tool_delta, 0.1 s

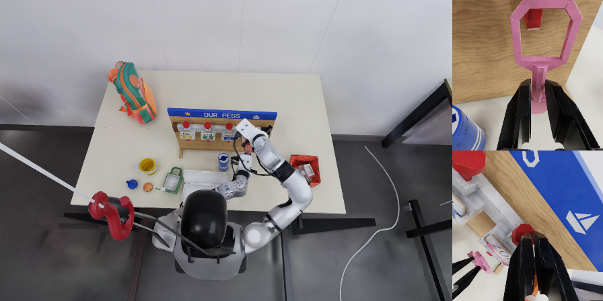R 106 806 509, -16 57 81, 66 -55 51, 0. L 102 960 472, 24 27 93, 97 -1 -25, 12. Camera 1069, 1 89 46, 100 -1 0

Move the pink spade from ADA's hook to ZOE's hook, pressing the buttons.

R497491503503500501500 L503500501500501500488
